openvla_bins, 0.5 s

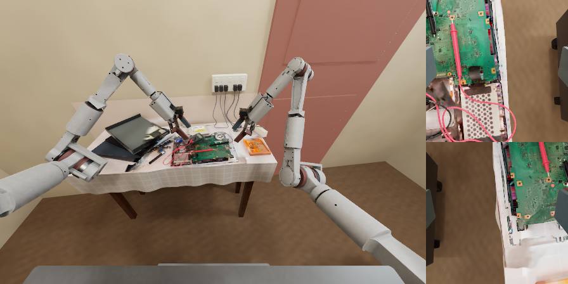R 93 -30 624, -52 66 54, 0 -64 77, 78. L -108 -40 635, 53 65 54, 0 64 -77, 78. Base. Head 0 39. Camera 579, 0 -77 -64

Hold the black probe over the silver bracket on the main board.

128 128 128 128 128 128 255 128 128 128 128 128 128 255 147 128 128 128 128
